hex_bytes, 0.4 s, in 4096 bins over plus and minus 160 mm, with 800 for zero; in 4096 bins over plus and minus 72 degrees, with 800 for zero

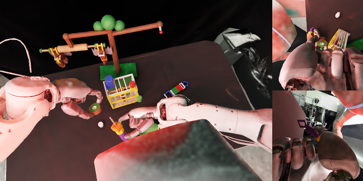R -48 657 76, -62 17 -77, 60 -52 -60, 22, tips -42 -82 196, -40 -112 197, -23 -78 100, -3 -80 92, 15 -86 82. L -149 569 155, 28 91 -30, 30 22 93, 40, tips -46 77 196, -45 127 198, -19 78 98, 0 79 93, 19 85 82. Camera 806, 0 93 36, 100 0 0

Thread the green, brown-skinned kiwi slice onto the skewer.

800800800800800800FFF8008008008008008008008008008008008008008008005677696F587178183FFFF800800800800800800800800800800800800800800800
